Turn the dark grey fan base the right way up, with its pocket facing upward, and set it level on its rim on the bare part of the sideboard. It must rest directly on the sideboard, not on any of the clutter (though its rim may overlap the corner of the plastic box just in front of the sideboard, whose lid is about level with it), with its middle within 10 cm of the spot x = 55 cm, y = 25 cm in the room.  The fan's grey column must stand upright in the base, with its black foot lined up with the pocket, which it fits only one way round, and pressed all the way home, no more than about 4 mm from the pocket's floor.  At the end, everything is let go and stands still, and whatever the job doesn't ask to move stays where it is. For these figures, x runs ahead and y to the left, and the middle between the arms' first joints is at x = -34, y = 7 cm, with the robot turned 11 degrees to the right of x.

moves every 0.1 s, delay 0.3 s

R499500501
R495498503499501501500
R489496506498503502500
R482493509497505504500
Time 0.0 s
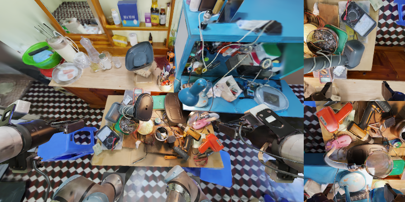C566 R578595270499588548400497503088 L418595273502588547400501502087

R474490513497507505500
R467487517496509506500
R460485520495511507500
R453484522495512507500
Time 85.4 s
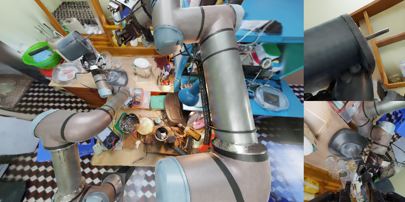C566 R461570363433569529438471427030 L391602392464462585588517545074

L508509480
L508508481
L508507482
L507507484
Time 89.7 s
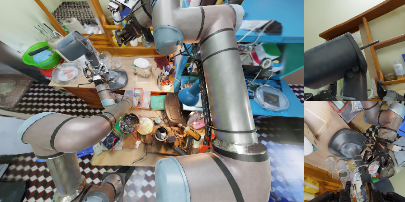C566 R461570363433569529438471427030 L399605375464463585588517545073

done
